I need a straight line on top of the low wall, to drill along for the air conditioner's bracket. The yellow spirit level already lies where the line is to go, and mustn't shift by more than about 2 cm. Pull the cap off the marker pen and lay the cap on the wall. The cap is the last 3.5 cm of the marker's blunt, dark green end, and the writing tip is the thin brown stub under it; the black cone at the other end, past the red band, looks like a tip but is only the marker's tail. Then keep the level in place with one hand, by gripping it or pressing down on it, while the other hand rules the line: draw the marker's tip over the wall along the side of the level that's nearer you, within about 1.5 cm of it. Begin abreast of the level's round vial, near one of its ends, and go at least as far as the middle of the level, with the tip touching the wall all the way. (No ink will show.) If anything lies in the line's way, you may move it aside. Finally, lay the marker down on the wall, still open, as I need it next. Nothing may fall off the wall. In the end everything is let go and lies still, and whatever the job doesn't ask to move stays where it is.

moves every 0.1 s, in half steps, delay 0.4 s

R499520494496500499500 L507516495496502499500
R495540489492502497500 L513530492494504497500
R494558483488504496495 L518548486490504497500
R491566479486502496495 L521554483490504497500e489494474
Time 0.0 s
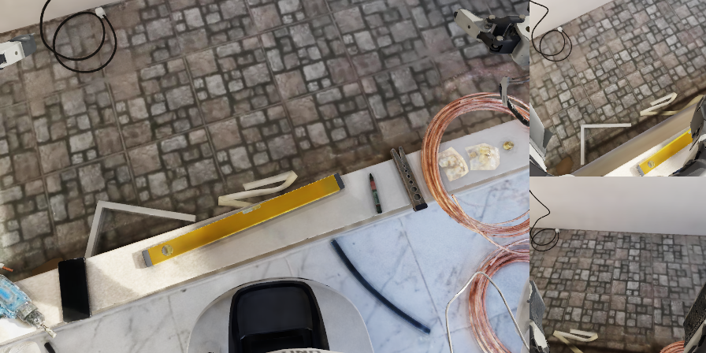C577 R583624343464528589593501537121e616659231 L414617322512558580599500485121e390625209

R491572479484502496493 L523556483490506497500e487490474
R493570479484502496495 L519560480488506498500
R491570479484502496494 L523560481488506498494
R491570479486502496500 L523558483488506496494
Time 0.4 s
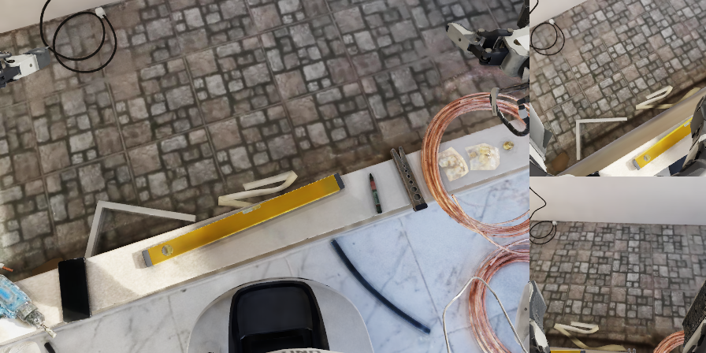C577 R583632341466534588594501535119e617661228 L417624320516562577598497482121e390626207

R489572478486502496495 L525558483488506496495
R491572479484504496500 L525558483490506497500
R489570478485502494494 L527558482490506497500e498500488
R489568478487502494500 L525560481488506496500e497500490
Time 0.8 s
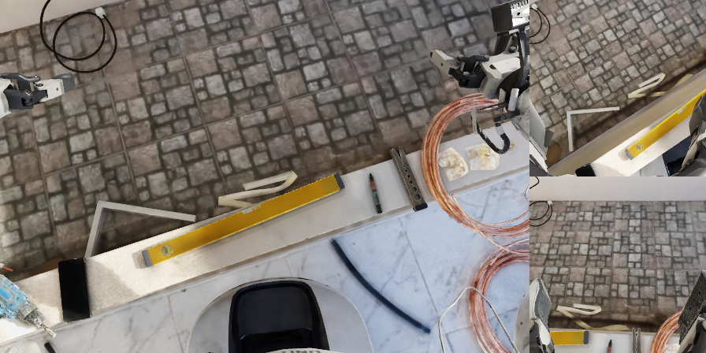C577 R582646337469544585594502533111e617664222 L421635316520567571598494479117e388626203

R491570479486502496494 L521558481488504496500
R491570477484502496500 L523558481488506496500
R491570479484502496495 L525558481488506496495
R491572479484502496500 L527558483489506494495
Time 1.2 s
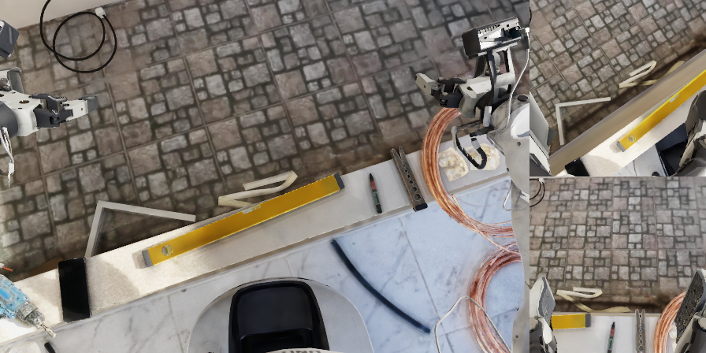C577 R580660333473553581595502531105e616666218 L426647313525571566596489476114e388627201

R493572477484504496494e506500485 L525558483489506494495
R493572477484504496500e506500485 L525560483488506496500
R493570479486502496494 L525560483488506496500
R493570479486502496500 L525558483488506496500
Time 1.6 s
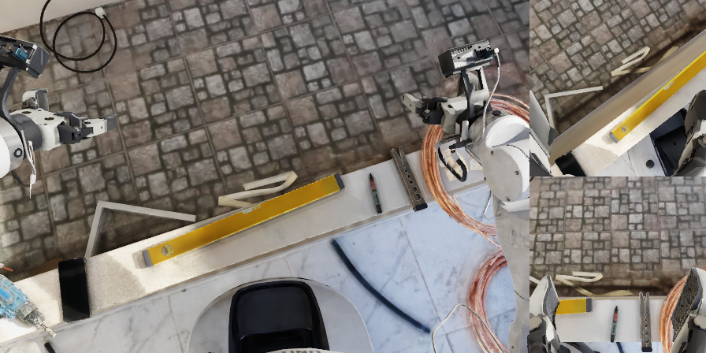C577 R579673329476561575596502529100e616667214 L430658309529576559595485473111e389629200

R493572479484502496495 L523558483489504494500
R491572479484504496500 L525558483489504494500
R493570477484504496495 L525560481488506496495
R491570477484502496500 L525558481490506497495
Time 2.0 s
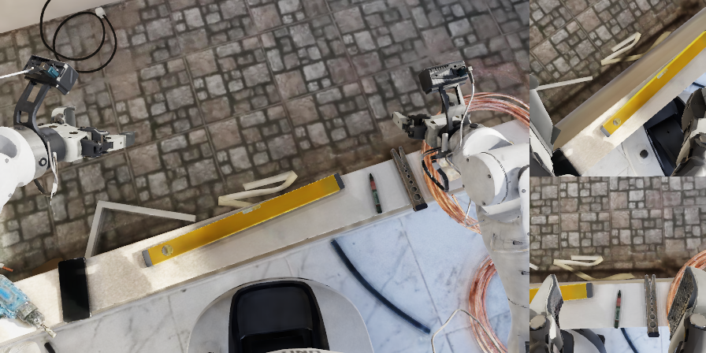C577 R577687325480569569597502526093e616668212 L435669306533579551593480470108e390632200

R493570477486502496494 L523558483489506494495
R491572477486502496500 L523560483489506494500
R493572477484504496494 L523560481488504496500
R491570479484504496500 L525558481488504496500
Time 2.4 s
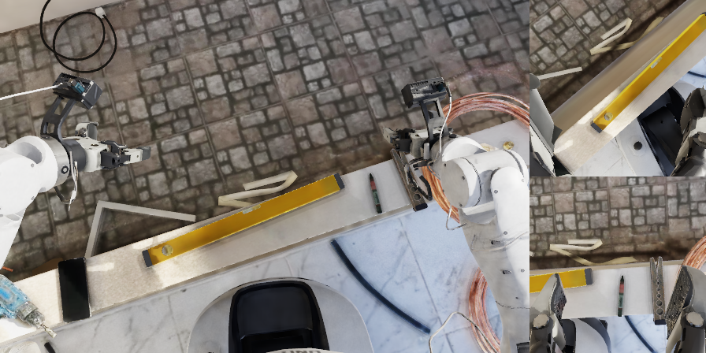C577 R576701321484576563597501524088e614669211 L440681303537582544592475469105e392636201

R491566479486502496494 L525558483488506496500
R493566479486502496500 L523558483488506496500
R495568479486504496494 L523558481488506496495
R493566479486502498495 L523558481488504496495
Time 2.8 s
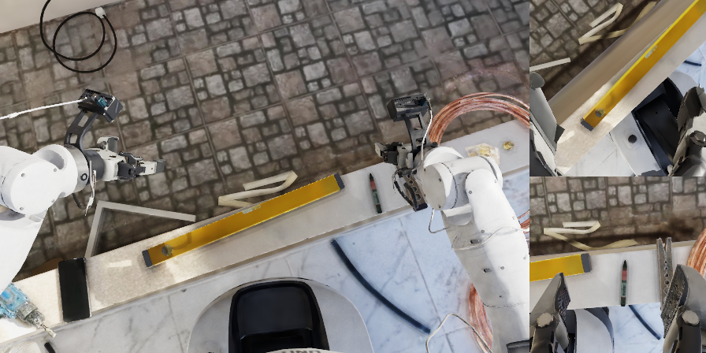C577 R575715317488583555598500521081e612671210 L444692299541584536590470467101e394640202

R493566477486502498495e491504507 L525560479489504494495
R495566477486502496500 L525558481489506494500
R497566475486502496500 L523558481488506496500
R499560478488502496500 L523556483488504496500
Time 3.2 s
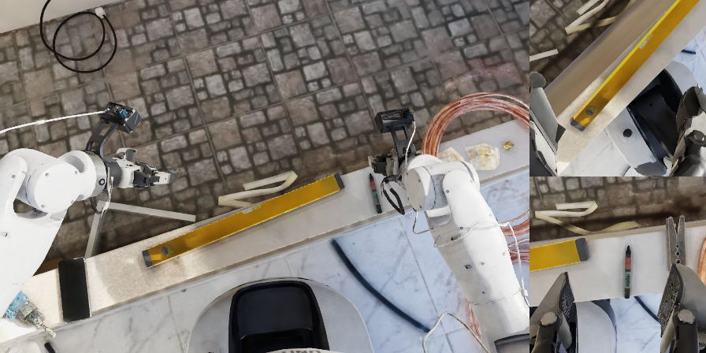C577 R574728312491588547598500519075e609672210 L449703296545585528587465466098e397644204

R500538486492500499500 L514534490492502497500
R500530488494500499500 L511528491494504499500
R500532486494500499500 L511530491494504499500
R500534482494500499500 L516530490494504497500
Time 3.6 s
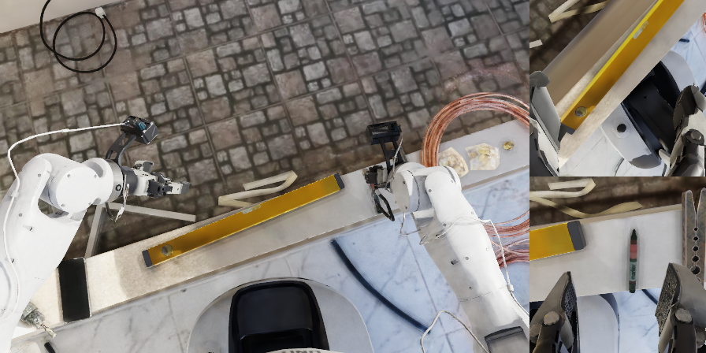C577 R574742307494592538598499518071e606673211 L454715292548585520585460466095e401648206

R500526488 L509524493
R500522488496500499495 L507516495496500499500
R500520488494500499495 L507512495
R501518492 L506510497
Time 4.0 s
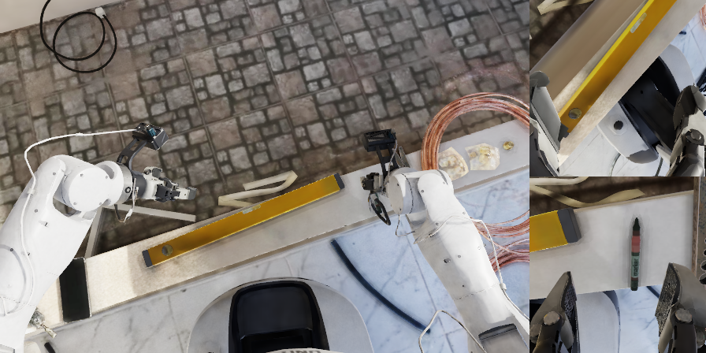C577 R574749304495594534598499517071e605674212 L456721290550585515584457466095e403650207

R499514494 L504508499498502500500
R499514494498498500500 L505510497
R499514492 L504508499
R501512494498500500500 L504506499
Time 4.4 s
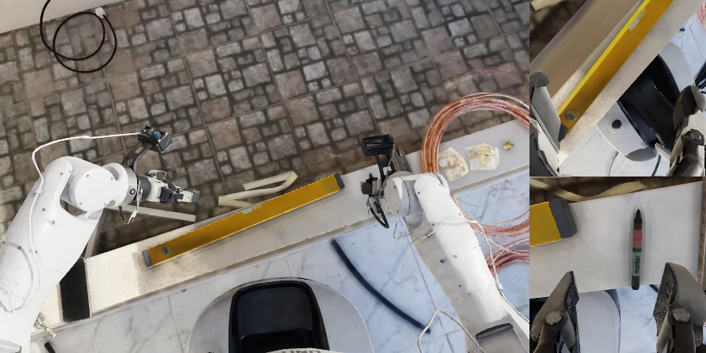C577 R574753302495595531599499517067e604674211 L457724289551585513583456466095e405651208

R498506498 L504504499
R498504498 L502504498
hold
hold
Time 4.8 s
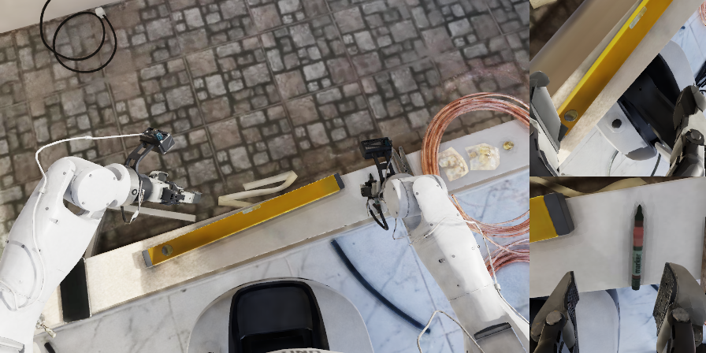C577 R574755301495595530598499518067e604675211 L458725289551585512583456466095e405652208

hold
R508512487492500497490
R515524476482500496490
R523534467477500495481
R527538463474500496486
R528542459474500496478
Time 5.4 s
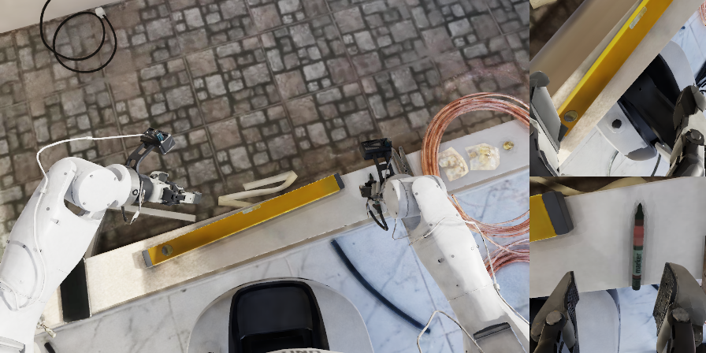C577 R575756300496596529598499517065e603675212 L458726289551585512583456466095e406652208

R530542462475500494484
R518546474480500497489
R510552487488502498500
R503542494
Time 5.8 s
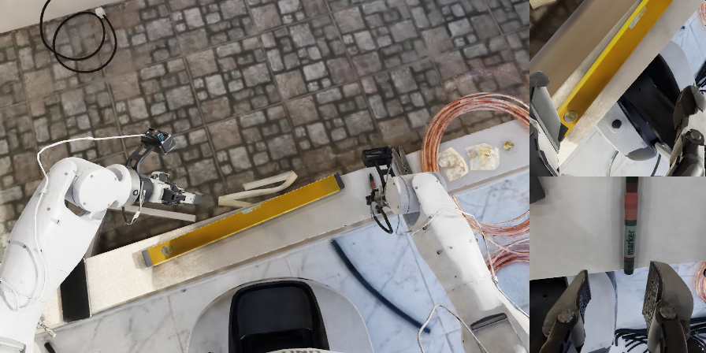C577 R580764293499599512598499518043e602674215 L458726289551585512583456466095e406652208

R500530498
R500518502
R500510502
R500506500
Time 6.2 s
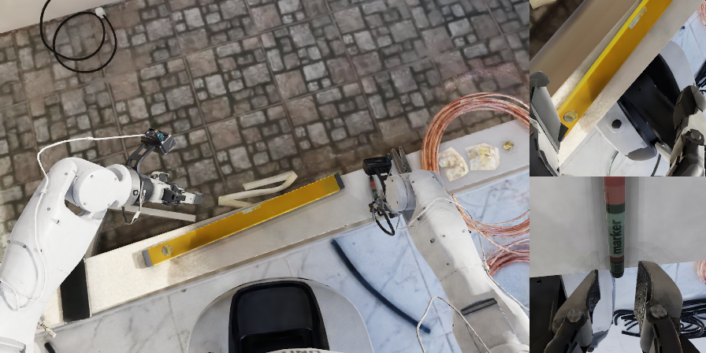C577 R583774288501600500598499517030e599674220 L458726289551585512583456466095e406652208

R500500500
R500500500
R500506498
hold
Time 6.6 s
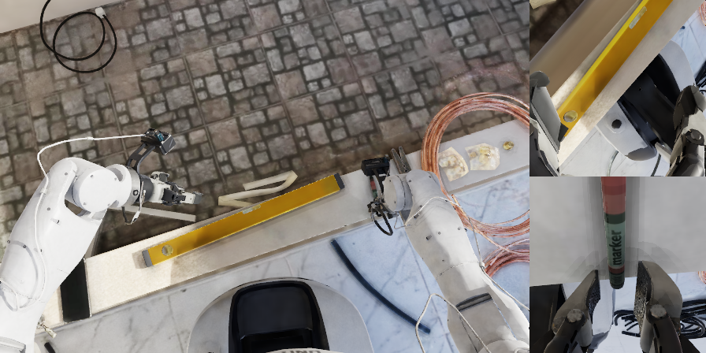C577 R583776288501600500598499517030e597674222 L458726289551585512583456466095e406652208

R500500500500500500471
R500500500500500500471
R500500500500500500484
R500500500500500500489
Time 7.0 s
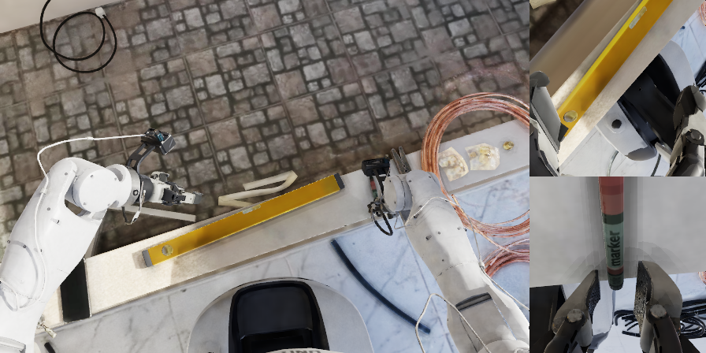C577 R583776288501600500598499517030e597674222 L458726289551585512583456466095e406652208

R500500500500500500489
R500500500500500500489
R500488500
R500476500
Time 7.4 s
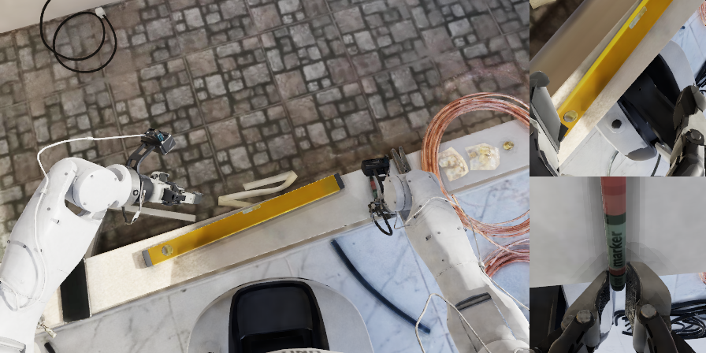C577 R583776288501600500598499517013e597674222 L458726289551585512583456466095e406652208

R502458500
R502446500
R502466502
R500488502
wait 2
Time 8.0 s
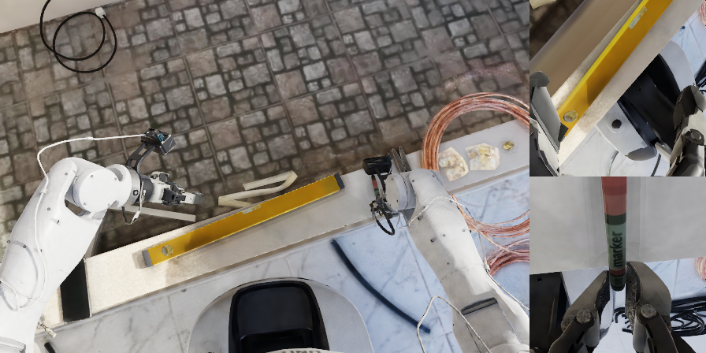C577 R583768288501600500598499517013e600674220 L458726289551585512583456466095e406652208

hold
hold
hold
hold
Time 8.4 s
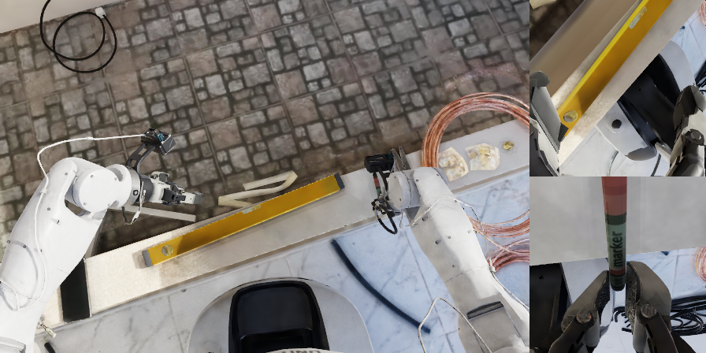C577 R583767288501600500598499517012e601674218 L458726289551585512583456466095e406652208

R486492498506494501490
R470484498512486504490
R452476497520478505490
R442470498523472505490
R460482495514482502490
R460482495514482502490
R446472499522476505490
R458480494516482504490
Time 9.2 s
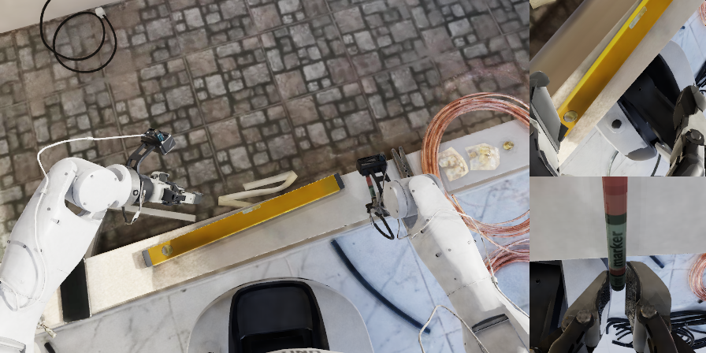C577 R576763288498599510596499528012e604674214 L458726289551585512583456466095e406652208

R459486492516482504490
R444480498522474505490
R426478494523470505490
R428480492525470506490
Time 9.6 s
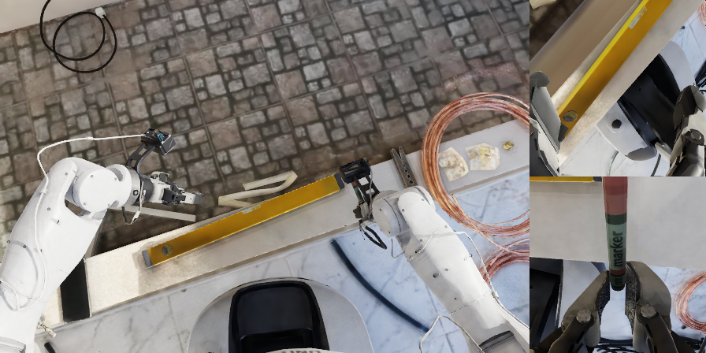C577 R567758288493597522591498541012e606674208 L458726289551585512583456466095e406652208

R426484492525470508490
R427488490523470505490
R426492492523470505490
R424492492523470507490
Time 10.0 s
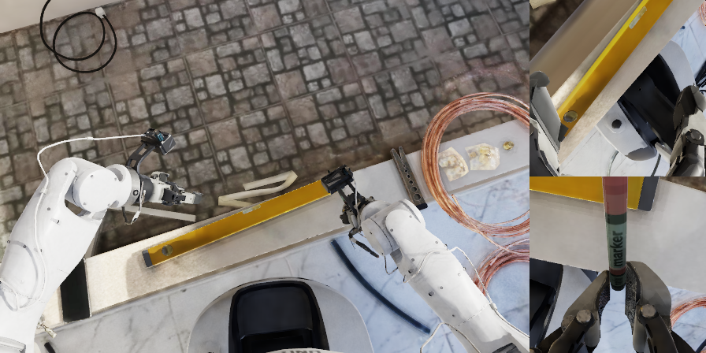C577 R555754288485592535583493556012e608674204 L458726289551585512583456466095e406652208

R454498494514484504490
R455500492514484502490 L514502500496502497490
R438496495522476505490 L526506500492504497490
R452498493514482504490 L520502501494502497494
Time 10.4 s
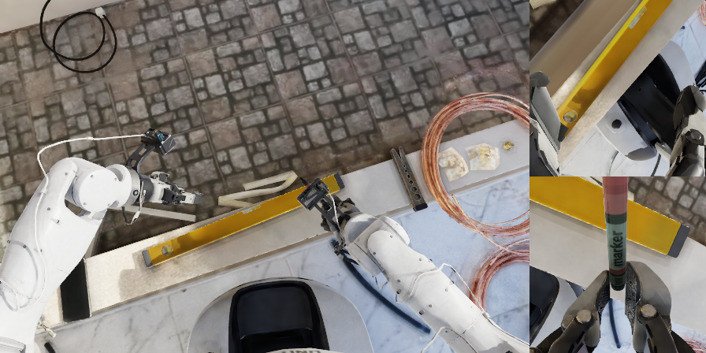C577 R541751287472584547570484570012e608674202 L458726289551585512583456466095e406652209

R454498496514482504490 L524502501494502497492
R436494499522476505490 L533508498492504497492
R452498495514482504490 L528504500494504497495
R454498496514482504490 L526504500492504497491
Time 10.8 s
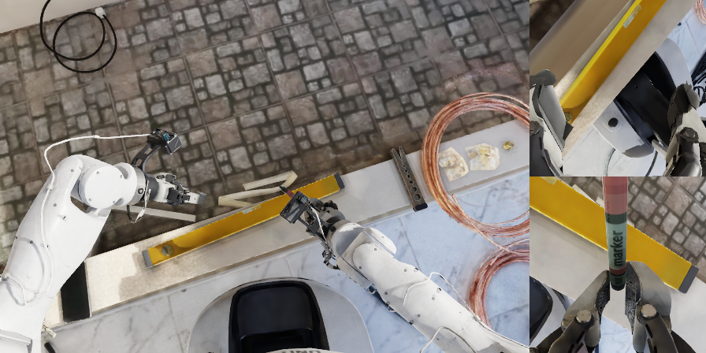C577 R530750285462577552559477577012e607674202 L462727289552585508581453466085e408653211

R439494500524476503490 L534506501490504497492
R454498496514482502490 L526504502494504497495
R454498496514482504490 L524504501494504499492e511492524
R437494499522476505490 L533506498490504499492e516492530
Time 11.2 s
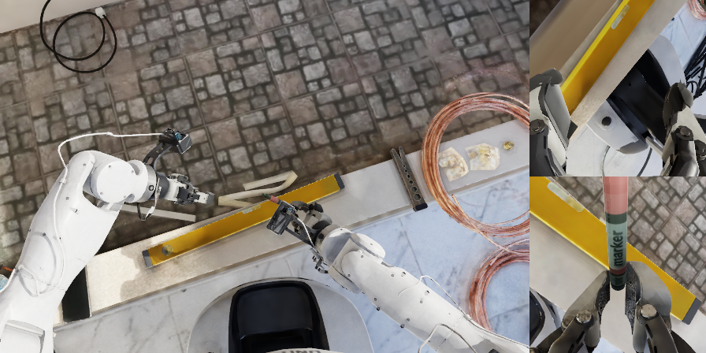C577 R521749285453569555550470581012e605675203 L467728288554584503580450467076e411654214

R452498495514484504490 L526504502494504499495
R460498498512486504490 L522504501496502497491
R456496500516482502490 L522506499494502497492
R454496496516482502490 L529504498492504497495
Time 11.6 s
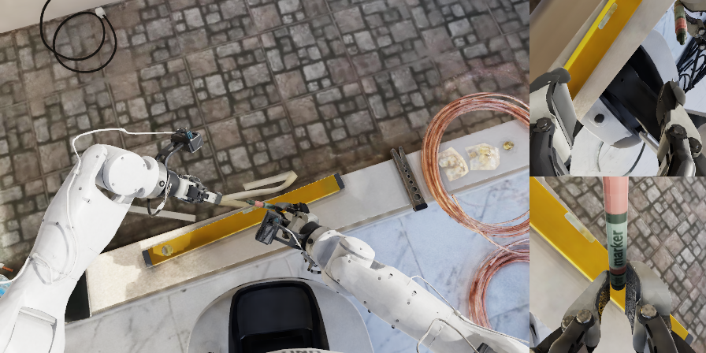C577 R510748285444561556539460583012e603676206 L473729288556583497578447467065e415654218

R474498498508490503490 L514502502
R484500500504494503490 L516502502496502499492
R486498500506494501490 L518504500494502499492e509488521
R484498500506494501490 L522502499494504497500e509488523
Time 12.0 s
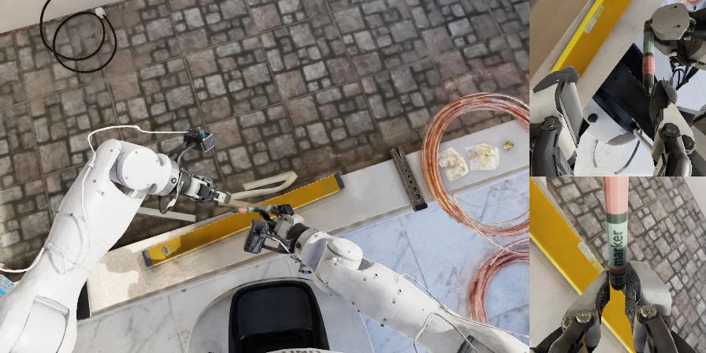C577 R501748284436553555530452582012e599677209 L478731287557582492576444468055e419655222

R486498500 L512504502
R490498501502498500490 L510502501
R494498499 L510500501498502500500
L512502502496502499500
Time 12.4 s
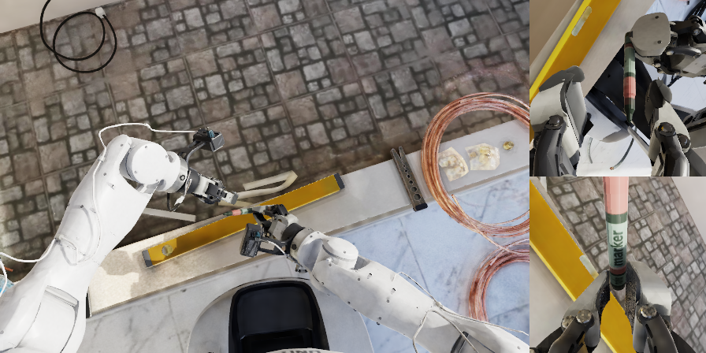C577 R498748284432550554527449582012e597677210 L482732287558581488575441469047e422654225

L516500500
L512500502496502499500
L504500501e500490512
Le495490507
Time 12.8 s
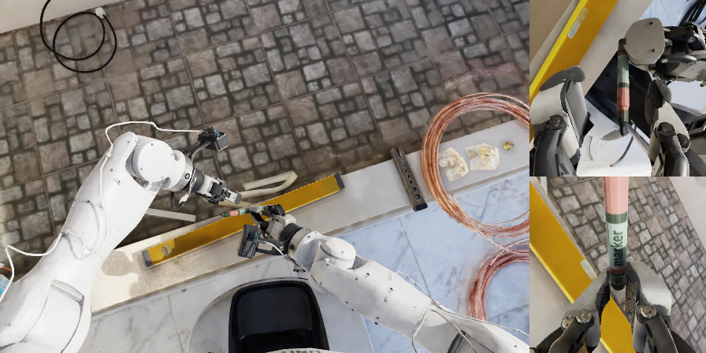C577 R497747284432550553526449582012e597677211 L484732287558580486574441469047e423654227

L494500503
L495498503
L496498501
hold
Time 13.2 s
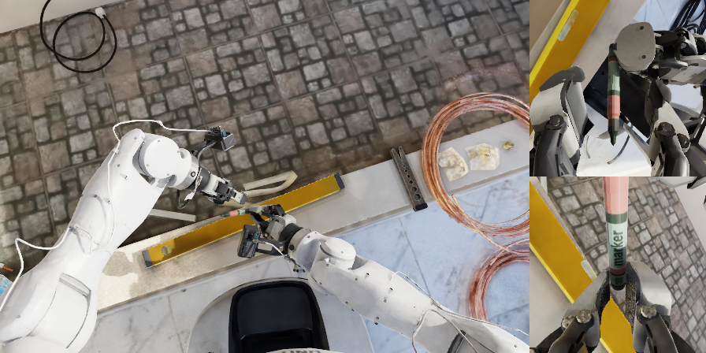C577 R496747284432550553526448582012e597677211 L487733287559579484573439469047e426653229

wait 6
L502510486500502500486
L504518474500506500486
L504522470500508502491
L503514480
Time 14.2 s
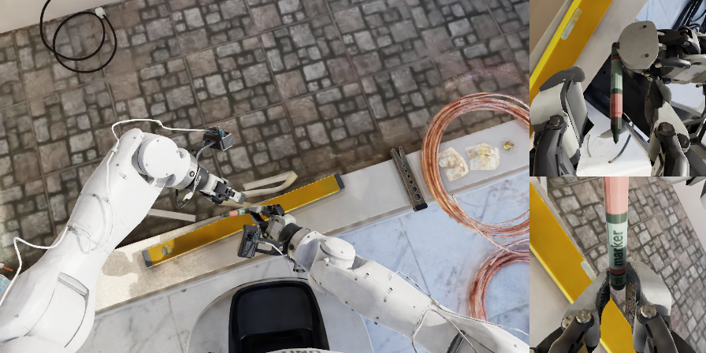C577 R496747284432550553526448582012e597677211 L486732287558580484574440469047e425653229

L502512484500502500495
L500512486
L502512484e494496501
L502510486500502502500e494494501
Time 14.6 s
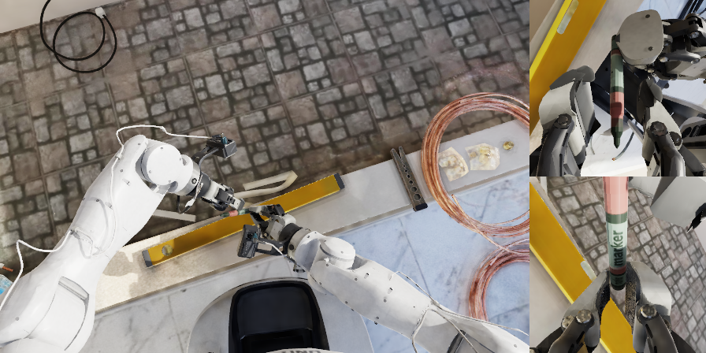C577 R496747284432550553526448582012e597677211 L487735283557580482573440467033e425654228

L498510488
L501508490
L501508490500502500500
L501506492500502500472
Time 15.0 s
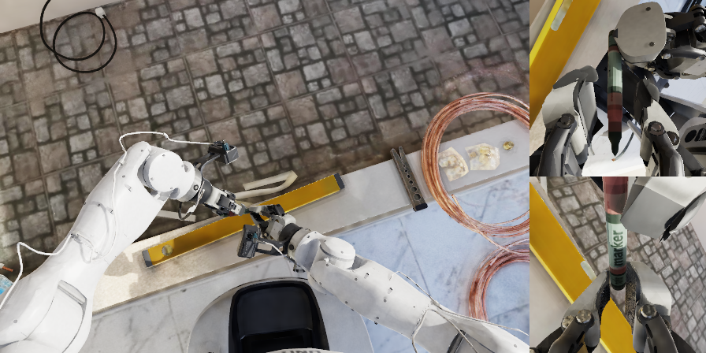C577 R496747284432550553526448582012e597677211 L488737280557580481573440467029e423654227

L500504498500502500472
L500502498500500500485
L500502498500500500488
L500502498500500500488
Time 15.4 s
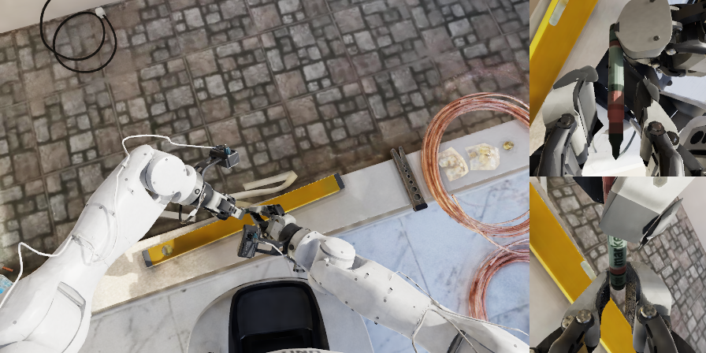C577 R496747284432550553526448582012e597677211 L488739279556580481573441466022e423654227

L500502498500500500488
hold
hold
hold
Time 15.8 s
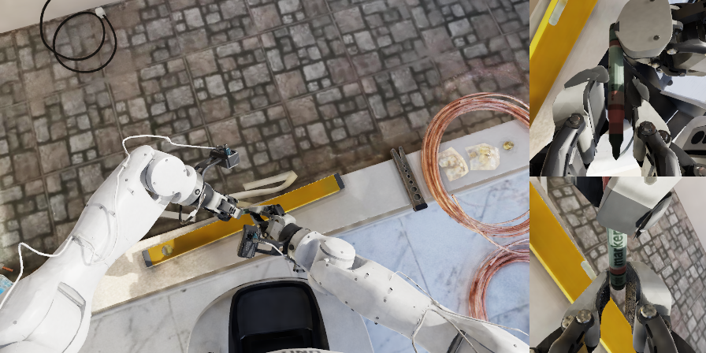C577 R496747284431550553526448582012e597677211 L488739278556580481573441465013e423654227

hold
R502502502 L498500498
R504504503
R506506503 L496496499
R510510503 L496494499
R513512506 L494494497
R517516506 L492494497
R523520507 L492492499
R529526508 L490490499
R545538510497502492490 L475494489503506506490
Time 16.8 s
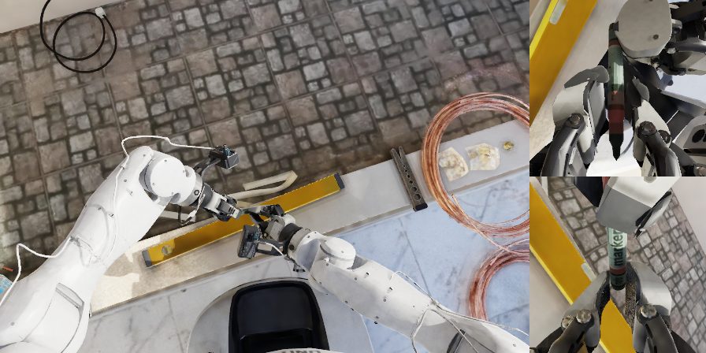C577 R496747284430548553526448582012e596677211 L487738278556581481573441465013e422654226

R541532508497498492490 L463502479508510513490
R546528504493494481490 L450514467513516520490
R548522501488490472490 L449518461517520525490e454478480
R546512500488490470490 L449520457519520525490e455478478
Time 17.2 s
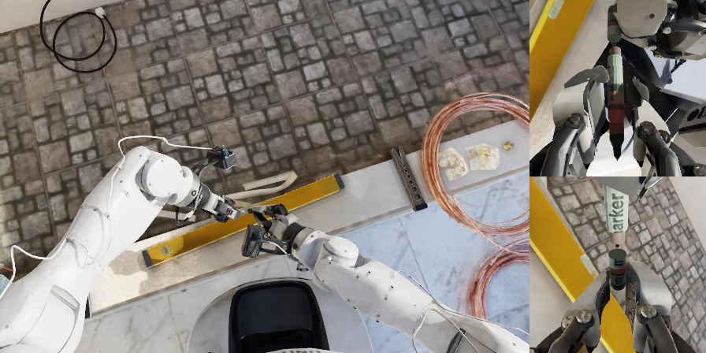C577 R499750284431550553525448582012e597677211 L486737277555581481573442464013e420653225

R544512500488490470490 L447518458518522527490
R543512498488488470490 L447518456517522525490
R544512500488488470490 L449520457517522525490
R546512500488490470490 L448522454517520527490
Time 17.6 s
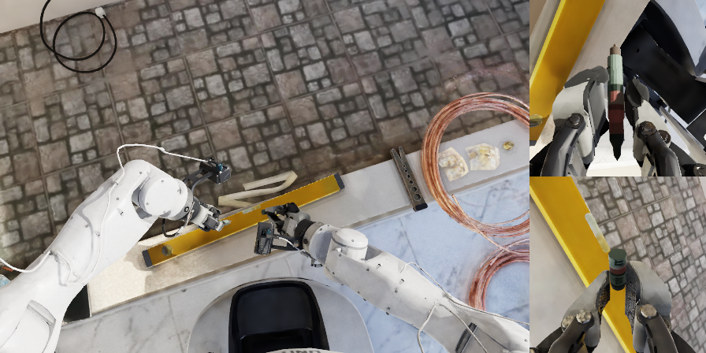C577 R508756284437563545513451586012e601675214 L475740271540590484576458451013e412650221

R545512498488490470490 L452520455517522525490
R545512498488488470490 L450520453517522525490
R544512500486488470490 L448520454517520525490
R544514500486490470490 L450520453517520525490
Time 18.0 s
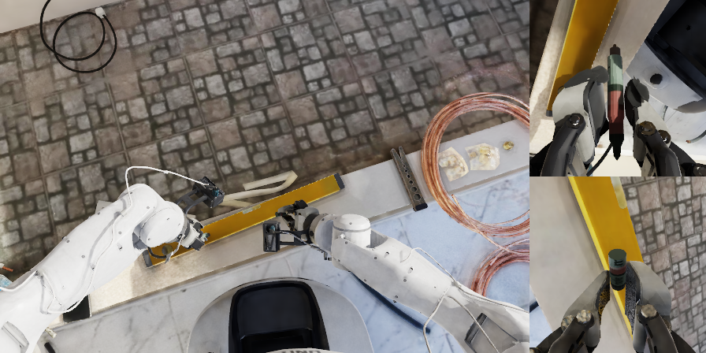C577 R518760284450580534495459591012e603673219 L463745263519598493573481435013e405647216

R540514500488490470490 L450520453517520525490
R536518499488490470490 L452524453515522524490
R530520500488490472490 L455524457515520524490
R518514500492494483490e485490534 L474516470508512515490
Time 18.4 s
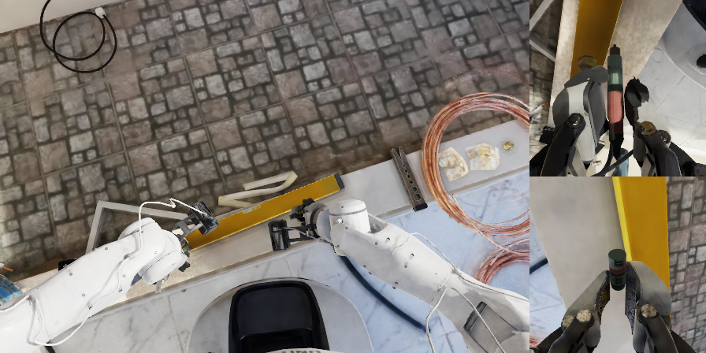C577 R528762283468592521479471593012e602672224 L452749255499600505564505423013e400644210

R508520501494494485490e481488538 L485522478506510513490
R512528502495492481490 L483528490512512516490
R506526501494494483490 L488532482508512515490
R504518499495496489490 L491522489505508511490
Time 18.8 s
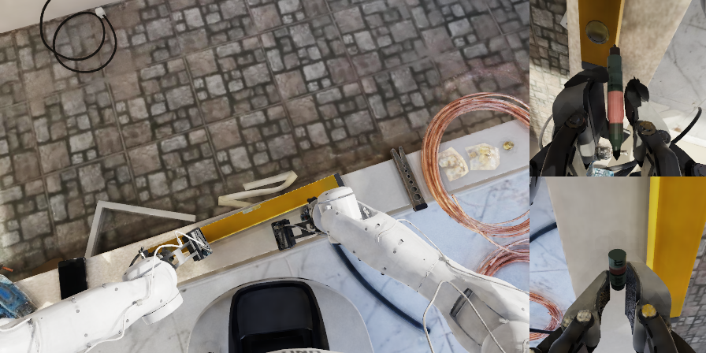C577 R534766282485598511468484593012e597671229 L442753248484597518550524417013e398644206

R504516501e489490523 L497518495503504506490
R504516501e493486523 L498518500
R506516503 L500518500501502504490
R504516501 L500516502
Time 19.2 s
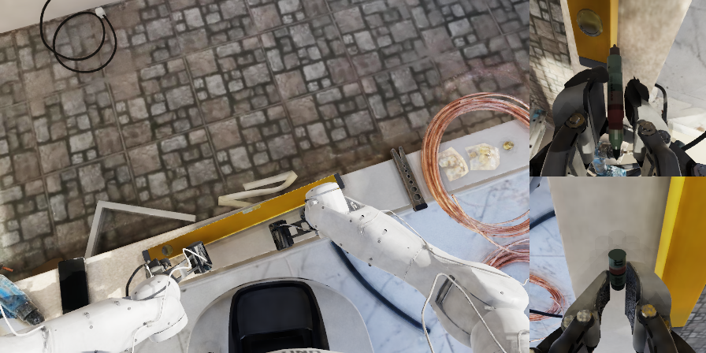C577 R535770282495600507463492592012e592670234 L439757245476593527540534415013e400647205

R502514498 L500516500502502502490
R502514498498500498490 L500514502501502504490
R502512500e490492517 L500512502
R500506500498500498515e496490516 L500506502
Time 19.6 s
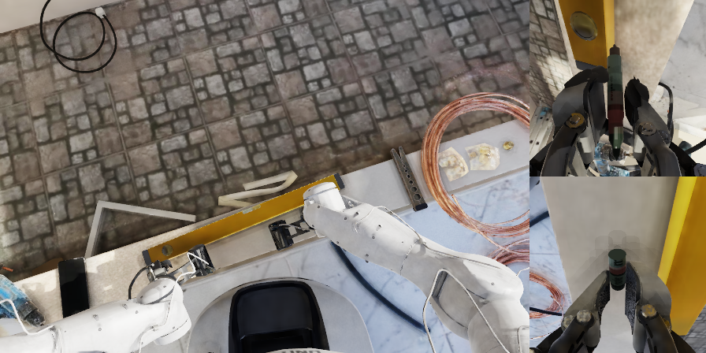C577 R536773282496600506462493592012e590669237 L439761245474592529538537415013e402649206

R504502503500498498515
R502500500500500500512
hold
hold
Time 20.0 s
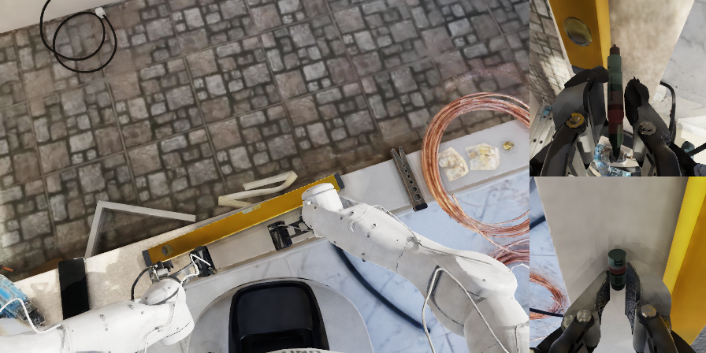C577 R535776282497600506462494592013e588668239 L439763245473592529536538415013e403651206

hold
hold
hold
hold
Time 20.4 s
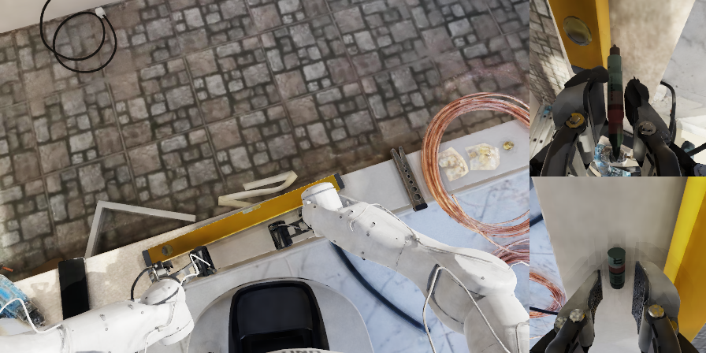C577 R536776282497600506462494592026e588668239 L439763245473592529536538415013e403651206

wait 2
R500476498500500502500
R500450498497500504500
R510448517497498508509
R521458537497498508509
R533476553497500506517e519462539
R532490559497500508512e506460543
R544498565499500504518
R546498563500500502513
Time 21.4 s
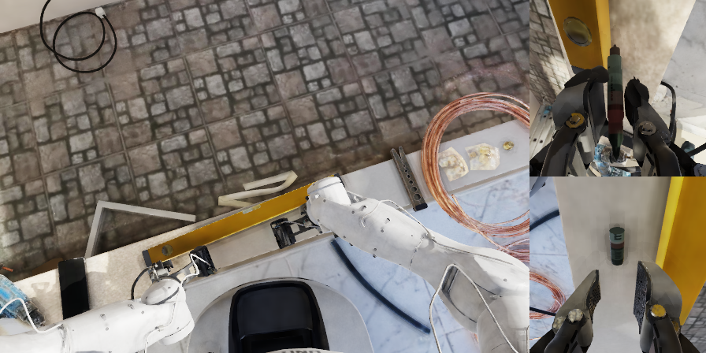C577 R537768283494600503462495592031e594665240 L439763245473592529536538415013e404651206

R542500558498500502519
R538500558497500504513
R525500538500500502508e484474528
R519514525500500500506e470482524 L500504500
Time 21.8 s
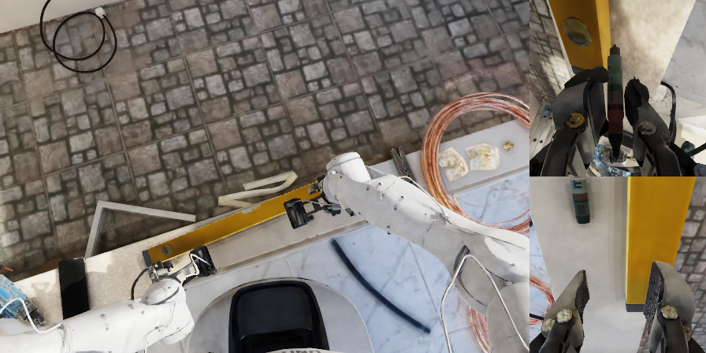C577 R543766294488599501462495592052e595659247 L439763245473592529536538415013e404651206

R515526520498498500505 L498508500
R516522518 L496506497
R509520509 L497508495
R501522504 L497508495
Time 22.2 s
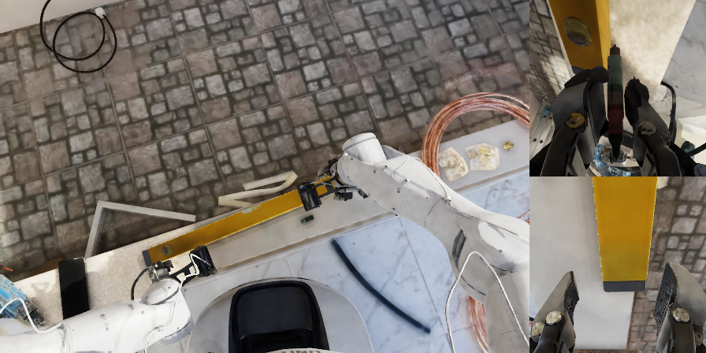C577 R549767303485599499463495593068e592656252 L439763245473592529536538415013e404651206

R502524498 L497508495
R503520496 L499508496
R504510499500498498460 L499508494
R502504500500498498460 L499508494
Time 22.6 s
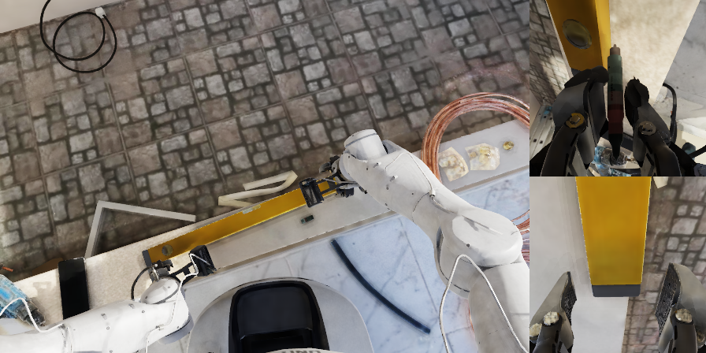C577 R551771306485599499462495593072e584656253 L438765245473591530536538415013e404651206

R502502500500500500460 L499510496
R500500500500500500460 L498512498
R500500500500500500460 L499514496
R500500500500500500460 L499512496
